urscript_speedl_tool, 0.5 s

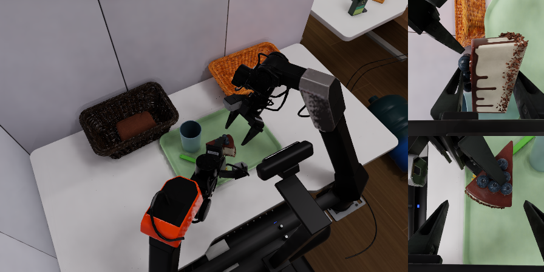R 104 831 521, -51 69 -52, -46 29 84, 91. L 54 868 502, 36 23 90, 8 96 -28, 50. Camera 970, 0 85 53, 100 0 0

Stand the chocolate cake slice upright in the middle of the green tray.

speedl(in_tool([-0.006, 0.012, 0.070, 0.07, 0.05, 0.01]), a=5) # right
rq_move(0) # right
speedl(in_tool([0.000, 0.001, 0.000, 0.00, 0.00, 0.00]), a=5) # left
rq_move(228) # left
